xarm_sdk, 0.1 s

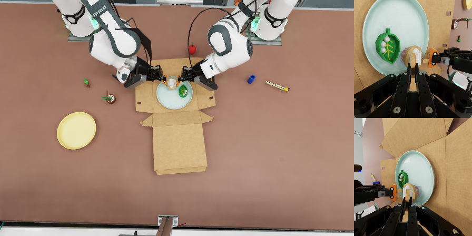R 354 -49 75, 1 71 -71, -1 -71 -71, 10. L 356 40 76, -1 -71 -71, 0 -71 71, 10. Camera 838 29 927, -32 -1 -95, -2 100 0
right.set_servo_cartesian([354.3, -49.2, 74.5, -134.9, -0.1, -0.7])
right.set_gripper_position(99)
left.set_servo_cartesian([355.8, 39.6, 76.3, 135.0, 0.5, -0.6])
left.set_gripper_position(96)

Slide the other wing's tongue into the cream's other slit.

right.set_servo_cartesian([354.2, -49.3, 74.4, -134.8, -0.1, -0.8])
right.set_gripper_position(0)
left.set_servo_cartesian([356.2, 37.4, 74.6, 134.8, 0.1, -0.3])
left.set_gripper_position(1)
